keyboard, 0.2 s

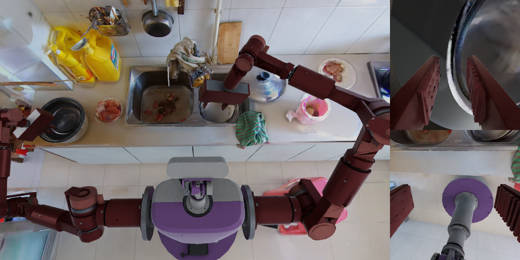R 68 850 387, -23 97 -1, 97 23 1, 70. L -754 1133 387, 14 98 15, 69 -21 70, 22. Camera 1221, -1 95 32, 100 1 0

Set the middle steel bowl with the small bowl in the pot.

R> x1 L> a5 r36 s6
